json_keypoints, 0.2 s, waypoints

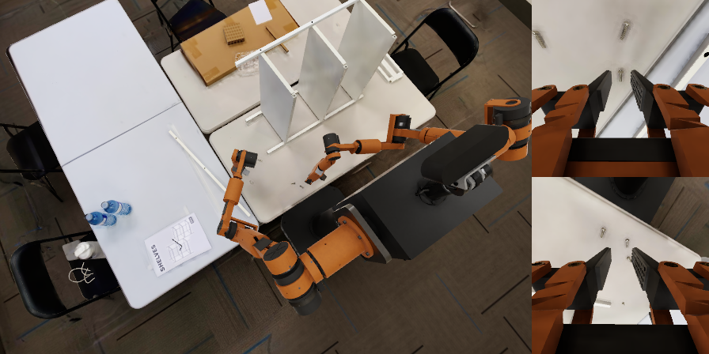R 259 26 115, 6 13 -99, -41 91 10, 29. L 481 300 49, 2 2 -100, -53 85 0, 28. Camera 106 378 1400, 21 -13 -97, -54 -84 0
{"right": {"points": [251.9, 9.6, 234.0, 268.8, 3.6, 112.8, 248.7, 48.1, 117.7]}, "left": {"points": [478.8, 297.9, 168.6, 468.7, 320.6, 48.8, 494.1, 279.9, 48.5]}}

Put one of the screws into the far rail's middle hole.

{"right": {"points": [246.9, 38.9, 194.0, 263.0, 23.4, 73.6, 241.1, 66.7, 74.9]}, "left": {"points": [474.3, 297.3, 166.1, 464.3, 320.0, 46.2, 489.8, 279.3, 46.0]}}
